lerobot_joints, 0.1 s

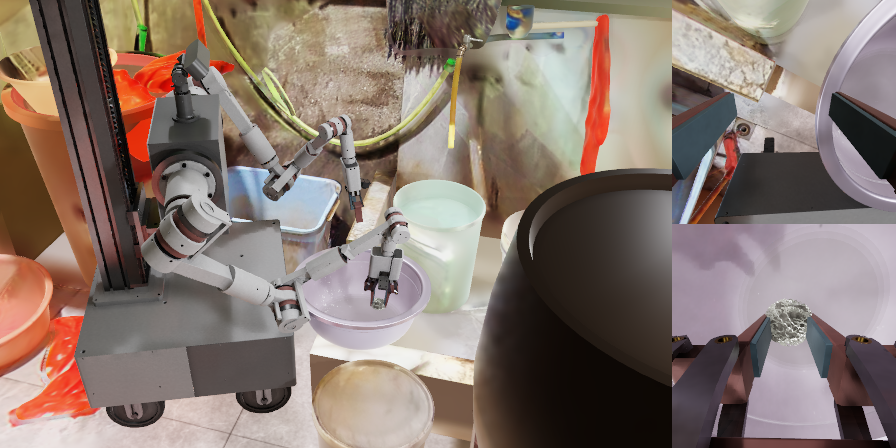R joints 134 -106 -85 -78 -10 125 104, 480 -157 376, -6 11 -99, -97 21 9, 30. L joints -119 -96 134 -114 -19 129 -59, 468 161 461, 12 -7 -99, 5 -100 8, 77. Camera 161 -1553 1618, 11 82 -56, 99 -14 0
{"right_j1.pos": 133.8, "right_j2.pos": -106.0, "right_j3.pos": -84.6, "right_j4.pos": -78.1, "right_j5.pos": -10.1, "right_j6.pos": 124.5, "right_j7.pos": 104.4, "right_grip.pos": 39, "left_j1.pos": -119.3, "left_j2.pos": -95.8, "left_j3.pos": 134.3, "left_j4.pos": -113.8, "left_j5.pos": -18.9, "left_j6.pos": 129.4, "left_j7.pos": -59.4, "left_grip.pos": 98}

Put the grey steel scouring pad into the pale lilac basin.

{"right_j1.pos": 128.0, "right_j2.pos": -105.1, "right_j3.pos": -89.0, "right_j4.pos": -77.4, "right_j5.pos": -6.2, "right_j6.pos": 118.8, "right_j7.pos": 108.2, "right_grip.pos": 0, "left_j1.pos": -119.3, "left_j2.pos": -95.8, "left_j3.pos": 134.3, "left_j4.pos": -113.8, "left_j5.pos": -18.9, "left_j6.pos": 129.4, "left_j7.pos": -59.4, "left_grip.pos": 99}
